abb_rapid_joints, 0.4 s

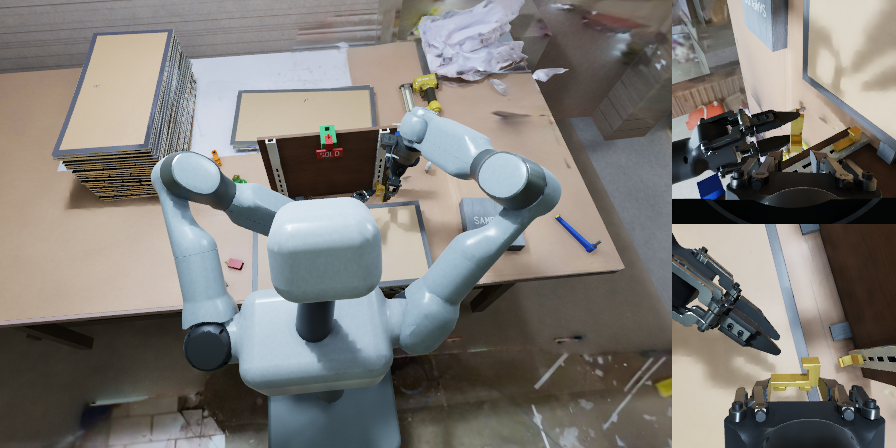R joints 87 56 -135 95 74 -23 -59, 464 -242 170, -2 19 -98, 97 -22 -6, 54. L joints 118 85 -76 -119 -26 39 -18, 452 -191 193, 58 -70 -41, 3 53 -85, 33. Camera -193 -37 1215, 47 -3 -88, -9 -100 -1
T_ROB_R: MoveAbsJ [86.6,56.5,-135.4,95.0,74.4,-23.0,-58.7], vmax, fine, tool0;
T_ROB_R: g_MoveTo 53.9;
T_ROB_L: MoveAbsJ [117.8,84.9,-76.3,-119.1,-26.4,39.1,-17.5], vmax, fine, tool0;
T_ROB_L: g_MoveTo 33.1;

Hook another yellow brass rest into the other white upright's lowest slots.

T_ROB_R: MoveAbsJ [87.2,58.1,-136.7,95.1,77.2,-22.4,-58.6], vmax, fine, tool0;
T_ROB_R: g_MoveTo 13.6;
T_ROB_L: MoveAbsJ [119.9,85.3,-77.0,-117.7,-24.1,40.3,-15.9], vmax, fine, tool0;
T_ROB_L: g_MoveTo 32.3;
